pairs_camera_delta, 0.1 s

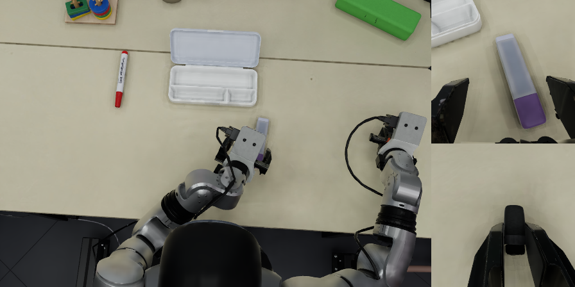R 375 -26 936, 20 -53 82, 96 28 -6, 17. L 75 2 913, 32 -50 81, 90 43 -10, 70. Camera 933, 0 -26 -97

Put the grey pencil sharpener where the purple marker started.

R: position x=+7 y=+2 z=-4 rotation rx=+0.0 ry=+1.2 rz=+0.7 grip=-17 | L: position x=+7 y=+3 z=-5 rotation rx=+0.4 ry=+0.9 rz=+1.3 grip=+1
